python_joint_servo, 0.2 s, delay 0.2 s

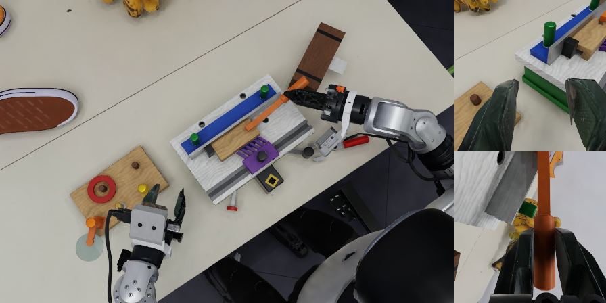R joints -7 -43 -9 -30 -52 -28 32, 308 -126 141, 80 54 -26, 1 42 91, 16. L joints -7 58 14 -24 -48 38 -40, 297 148 129, 61 -71 -35, -76 -66 0, 38. Camera 164 128 771, 20 -15 -97, -59 -81 1
right.servo_j([-0.116, -0.745, -0.157, -0.524, -0.912, -0.485, 0.561])
right.gripper.move(0.016)
left.servo_j([-0.127, 1.009, 0.243, -0.424, -0.838, 0.669, -0.690])
left.gripper.move(0.038)

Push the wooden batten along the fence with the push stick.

right.servo_j([-0.078, -0.861, -0.297, -0.471, -0.716, -0.540, 0.578])
right.gripper.move(0.000)
left.servo_j([-0.008, 0.850, 0.289, -0.620, -0.859, 0.805, -0.289])
